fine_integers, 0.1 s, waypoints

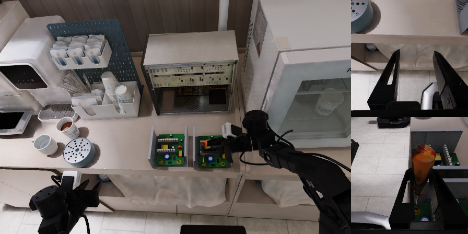R 346 -4 161, 1 97 -23, 100 -2 -1, 20. L 224 358 168, 82 -2 -58, -3 -100 0, 38. Camera 0 6 845, 56 12 -82, 4 -99 -12
34634,-387,16089,-13955,-13676,-10931,1989,22390,35752,16835,27788,-459,14374,3766

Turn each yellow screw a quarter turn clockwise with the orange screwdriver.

34658,-396,15401,-14073,-13632,-10916,0,22404,35716,16840,27702,-604,14340,3850
